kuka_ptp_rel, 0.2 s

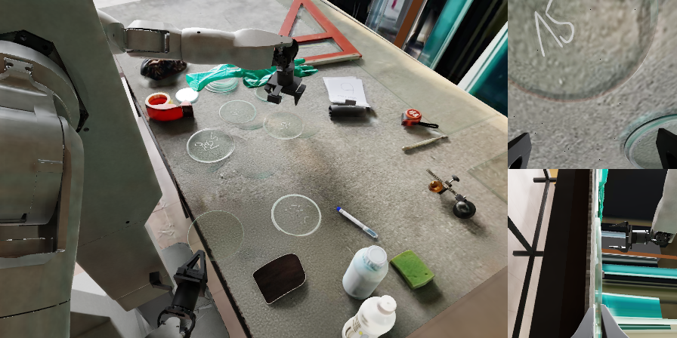R joints 35 -54 41 106 75 -5 -44, 176 -122 6, 64 77 -1, 0 1 100, 5. L joints 44 38 -53 -75 -48 -26 80, 677 272 76, 13 10 -99, -58 82 1, 88. Camera 118 -528 804, 31 57 -76, 88 -47 0

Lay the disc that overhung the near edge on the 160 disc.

R: PTP_REL {A1 0.12, A2 0.09, A3 -0.19, A4 0.00, A5 0.08, A6 0.10, A7 0.02}
R: GRIP(0.0)
L: PTP_REL {A1 1.00, A2 -1.31, A3 -0.49, A4 2.85, A5 -0.65, A6 -0.88, A7 -0.42}
L: GRIP(90.0)
